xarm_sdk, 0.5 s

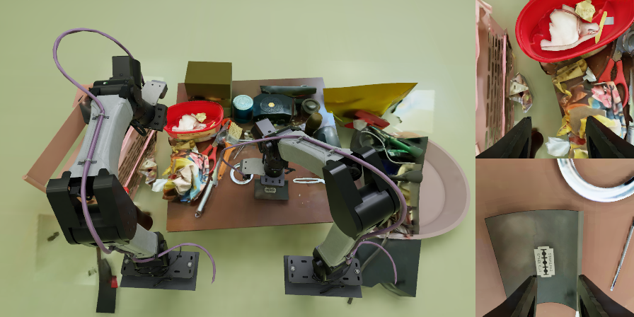R 257 -81 55, 3 2 -100, 100 -6 3, 29. L 359 255 214, 42 -7 -91, -18 -98 -1, 39. Camera -107 9 850, 48 1 -87, 4 -100 0
right.set_servo_cartesian([257.4, -81.4, 54.9, 178.5, -1.3, 86.7])
right.set_gripper_position(274)
left.set_servo_cartesian([358.6, 255.2, 214.0, -179.6, -24.9, -10.8])
left.set_gripper_position(374)

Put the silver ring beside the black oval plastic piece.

right.set_servo_cartesian([327.9, -18.9, 62.5, 180.0, -5.2, 56.8])
right.set_gripper_position(266)
left.set_servo_cartesian([358.6, 255.2, 214.0, -179.6, -25.0, -10.8])
left.set_gripper_position(379)
